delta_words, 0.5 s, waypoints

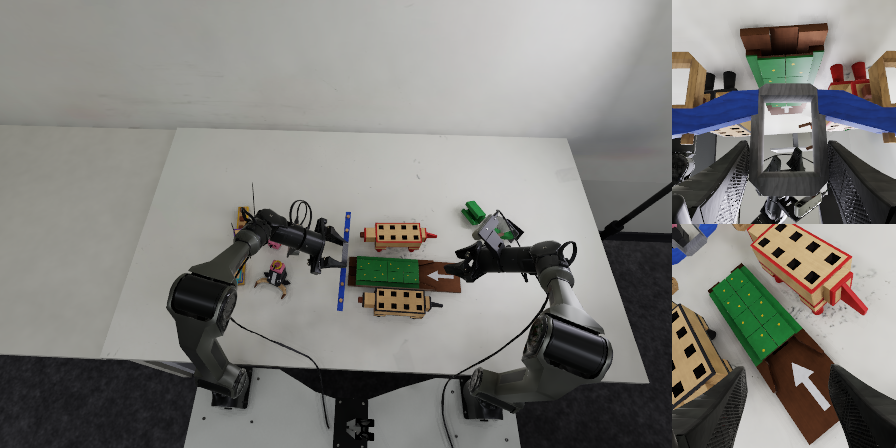R 297 869 368, -63 73 28, 62 25 74, 59. L 6 866 388, 79 61 -4, 10 -6 99, 54. Camera 996, -1 88 48, 100 1 0

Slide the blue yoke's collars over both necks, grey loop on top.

R right 0 tipaway 0 open 1 L right 15 down 9 tipnear 3 ccw 1 tipright 2 close 41
